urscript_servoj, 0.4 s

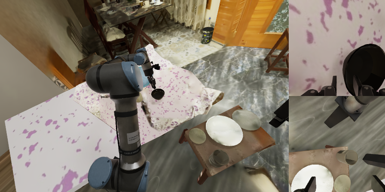R joints -74 -87 -92 -110 105 150, 384 -262 352, -37 16 -91, -61 70 37, 87. L joints -70 -133 -70 -90 79 64, 667 347 77, -29 -32 -90, -60 -67 43, 30. Camera 70 2 785, 51 41 -75, 41 -89 -20
servoj([-1.2933, -1.5173, -1.6057, -1.9145, 1.8315, 2.6172]) # right
rq_move(2) # right
servoj([-1.2207, -2.3189, -1.2197, -1.5711, 1.3704, 1.1152]) # left
rq_move(168) # left

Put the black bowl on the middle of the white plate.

rq_move(0) # right
servoj([-1.2281, -2.3230, -1.2696, -1.5146, 1.3668, 1.1077]) # left
rq_move(167) # left
